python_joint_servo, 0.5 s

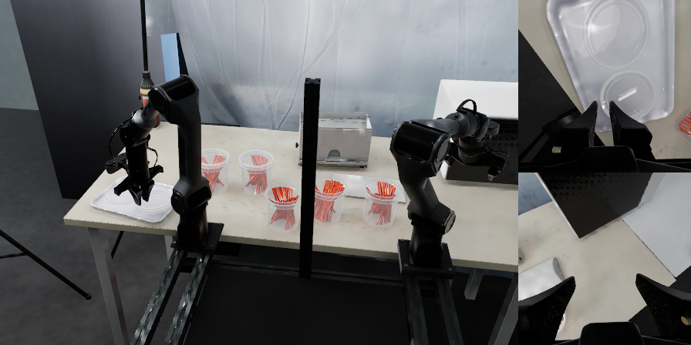R joints -35 55 -34 4 40 -6, 200 -428 193, 50 -30 -81, -52 -85 0, 100. L joints 58 88 -34 3 39 -3, 114 494 51, 4 7 -100, 87 -50 0, 20. Camera -966 -34 836, 85 14 -52, 16 -99 0
right.servo_j([-0.613, 0.964, -0.590, 0.070, 0.695, -0.107])
right.gripper.move(0.100)
left.servo_j([1.006, 1.529, -0.596, 0.061, 0.674, -0.060])
left.gripper.move(0.020)

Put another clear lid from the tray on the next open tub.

left.servo_j([1.019, 1.573, -0.580, 0.066, 0.613, -0.065])
